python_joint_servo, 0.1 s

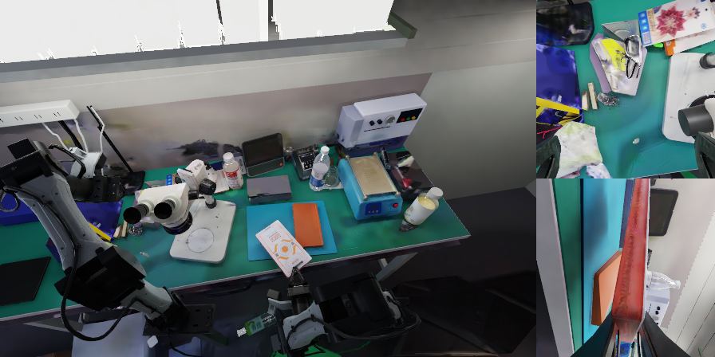R joints 103 120 52 -65 77 36, 111 -57 67, 98 6 -16, 15 15 98, 17. L joints 41 89 110 -87 18 37, 273 482 315, 49 2 -87, 1 -100 -2, 98. Camera -129 21 862, 62 0 -78, -3 -100 -2
right.servo_j([1.792, 2.098, 0.908, -1.141, 1.347, 0.630])
right.gripper.move(0.017)
left.servo_j([0.720, 1.561, 1.925, -1.524, 0.311, 0.647])
left.gripper.move(0.098)

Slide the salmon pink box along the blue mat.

right.servo_j([1.787, 2.067, 0.915, -1.135, 1.351, 0.613])
right.gripper.move(0.000)
